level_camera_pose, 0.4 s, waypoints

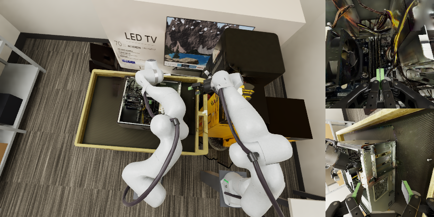R 219 1039 461, -72 68 7, 68 73 -9, 87. L -98 1148 413, -6 82 -58, -99 0 11, 2. Camera 1218, 0 95 30, 100 0 0
R555760365428568507568573491087 L476787353494582442401500511002

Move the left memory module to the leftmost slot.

R555760365428569508568573491088 L475787354493582443401500511000
